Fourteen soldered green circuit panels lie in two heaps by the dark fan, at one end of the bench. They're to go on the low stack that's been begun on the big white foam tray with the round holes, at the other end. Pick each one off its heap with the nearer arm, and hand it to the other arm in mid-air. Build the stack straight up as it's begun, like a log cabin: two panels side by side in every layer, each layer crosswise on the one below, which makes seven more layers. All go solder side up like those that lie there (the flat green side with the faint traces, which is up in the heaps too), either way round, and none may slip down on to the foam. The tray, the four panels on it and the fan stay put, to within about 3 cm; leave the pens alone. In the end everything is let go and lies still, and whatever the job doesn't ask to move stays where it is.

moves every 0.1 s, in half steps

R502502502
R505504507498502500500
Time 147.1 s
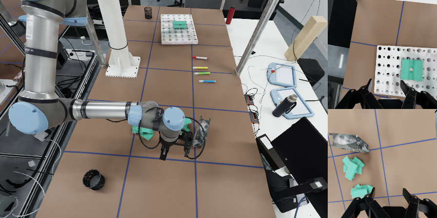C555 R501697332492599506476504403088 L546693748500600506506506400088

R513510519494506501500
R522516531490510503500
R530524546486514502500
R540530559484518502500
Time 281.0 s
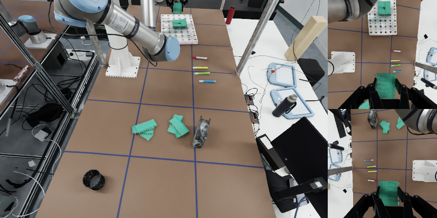C555 R522626530513599504401512508061 L524627551512599492599488494060

R500500500500500500528
R500500500500500500526
R500500500500500500509
hold
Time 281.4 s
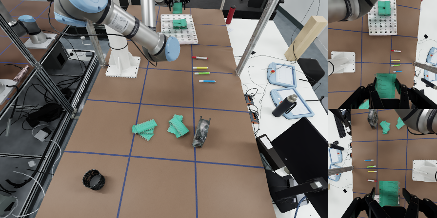C555 R522626530513599504401512508087 L523627551512599492599488494060

hold
L504506503
L520524512502500502490
L544554526
L573592549503498506490
L601630577503498506490
L626668612503496508490
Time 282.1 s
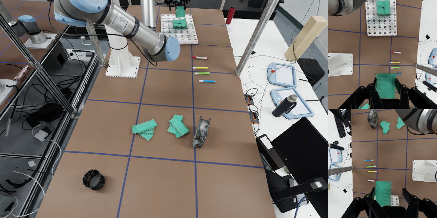C555 R522626530513599504401512508087 L531636556510599493599489494060

L642700655503496510490
L612662632503496508490
L615680668503496510490
L582632630501498506490
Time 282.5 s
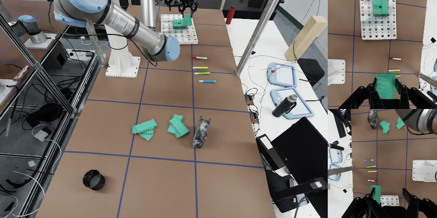C555 R522626530513599504401512508087 L546658572507600495600493496060

L588658676501496508490
L587684729501496508490
L568652697501496508490
L561672750499496508490
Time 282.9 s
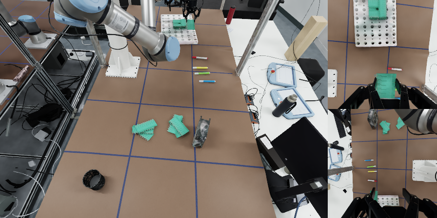C555 R522626530513599504401512508087 L556677595503600495600496497060

L540626692499496506490
L528644744499496508490
L515608688499496506490
L500628744497496508490
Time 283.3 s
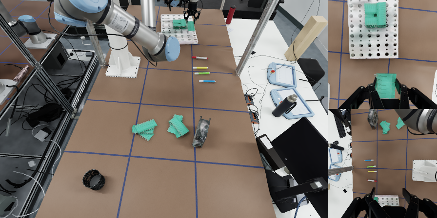C555 R522626530513599504401512508087 L560693620500600495600500499060

L495596690499496506490
L474612744497496506490
L475584689497496504490
L453596736497496506490
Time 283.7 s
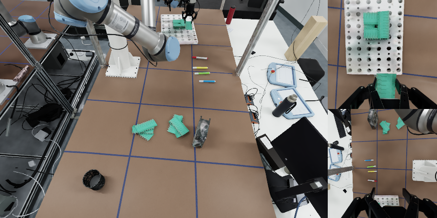C555 R522626530513599504401512508087 L558706646498600494600502500060

L426600766495496507490
L434580719497496504490
L414578735495496505490
L399570729495496505490
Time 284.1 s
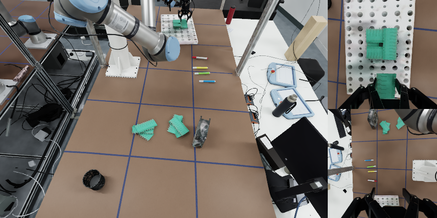C555 R522626530513599504401512508087 L550716674495600492600505502060

L419552678497496504490
L411546669497496504490
L416536644
L430528614
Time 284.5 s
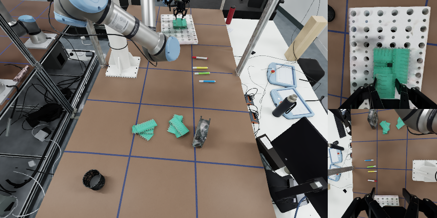C555 R522626530513599504401512508087 L540722695494599490600507503060

L450518581
L468510549
L483506526
L492504513
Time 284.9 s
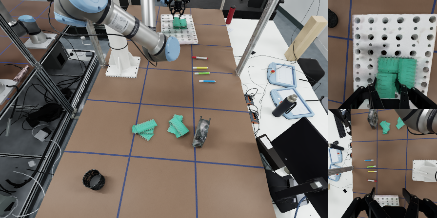C555 R522626530513599504401512508087 L535724702493599490600507504060

L495502509
L499502504
L499500504
hold
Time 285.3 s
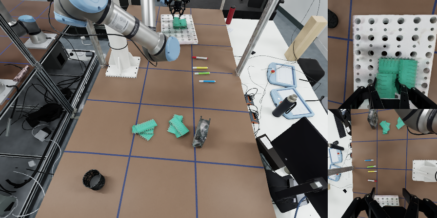C555 R522626530513599504401512508087 L535724703493599490600507504060

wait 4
R502506498
R505524493500504500500
R514554482500508502500
R520592467499514504500
R526632450499520504500
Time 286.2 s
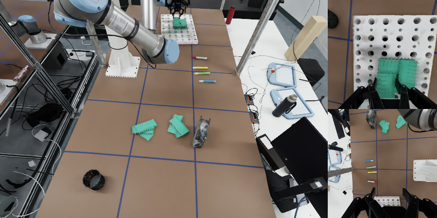C555 R523632528512599503401512511087 L535724703493599490600507504060

R529668430497524506500
R526702408497530506500
R521732384497534506500
R513686403497528504500
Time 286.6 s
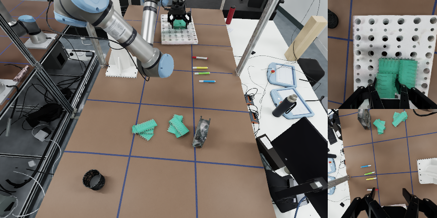C555 R527654518510599501403510522087 L535724703493599490600507504060

R503700383497530506500
R490714360495534507500
R489672384497528504500
R475694354495532505500
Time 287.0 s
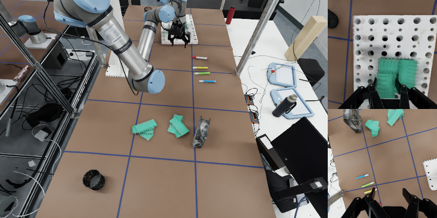C555 R527677504508600498406508535087 L535724703493599490600507504060

R457708326495536505500
R461668356495530505500
R442682324495534505500
R423686296493538505500
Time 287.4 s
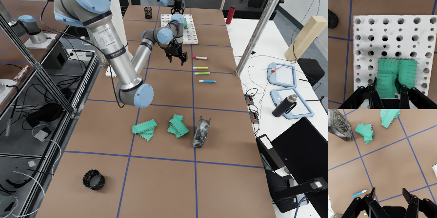C555 R522700486505600495412507547087 L535724703493599490600507504060

R434646333495530505500
R414652304493536505500
R394646280493538505500
R410614320494530503500
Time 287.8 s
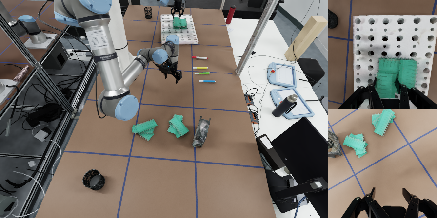C555 R513719462502600492420507559087 L535724703493599490600507504060

R390610297492534503500
R376600280492536503500
R398574324494528501500
R383566304492532501500
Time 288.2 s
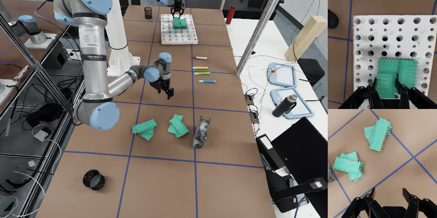C555 R500731438500599489428508569087 L535724703493599490600507504060

R372552297492532501500
R360540282490536501500
R386528327492528501500
R387514331492528501500
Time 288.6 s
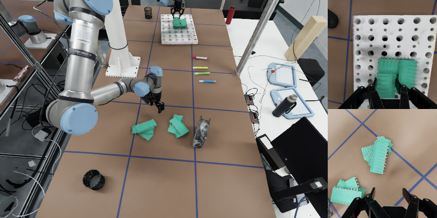C555 R485736415498599485438510578087 L535724703494599490600507504060

R390504343492526501500
R393496347494524501500
R399490358494522501500
R414486382494520501500
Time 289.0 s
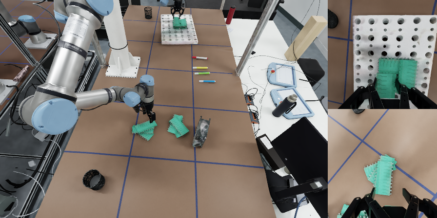C555 R473737397496598483446512584087 L535724703494599490600507504060

R436486414496514501500
R458490443498510500500
R475492467
R485496482
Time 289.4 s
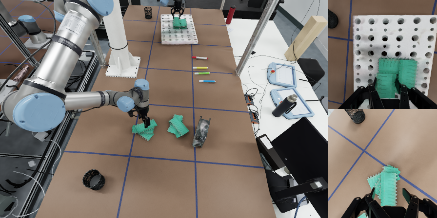C555 R467735389495598482450513586087 L535724703494599490600507504060

R493498491
R495498495
R496498497
hold
